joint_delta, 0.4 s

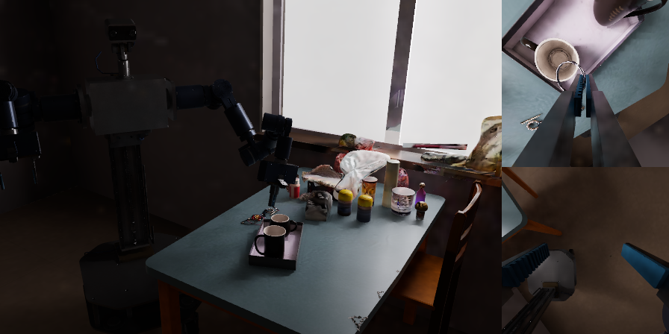R joints 166 -58 58 129 93 -135 -94, 379 -419 318, 28 2 -96, -2 -100 -3, 92. L joints -120 -71 102 -101 -41 112 -35, 539 433 145, 13 -28 -95, 16 -94 30, 4. Torso joints 557. Base. Camera 1915 -303 862, -85 40 -34, 43 91 0

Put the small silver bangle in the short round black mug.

L507481411546515465409496 B500500500
